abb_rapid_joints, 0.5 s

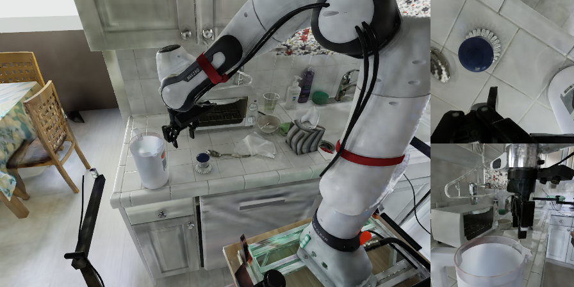R joints 18 9 18 -123 -7 132 18, 453 323 391, 1 -4 -100, -39 92 -5, 70. Camera -216 437 925, 73 -26 -63, -34 -94 0
MoveAbsJ [18.4,8.8,18.2,-123.0,-7.4,131.5,18.3], vmax, fine, tool0;
g_MoveTo 70.4;

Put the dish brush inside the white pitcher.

MoveAbsJ [16.0,10.4,14.8,-128.4,-5.2,139.9,27.4], vmax, fine, tool0;
g_MoveTo 84.0;
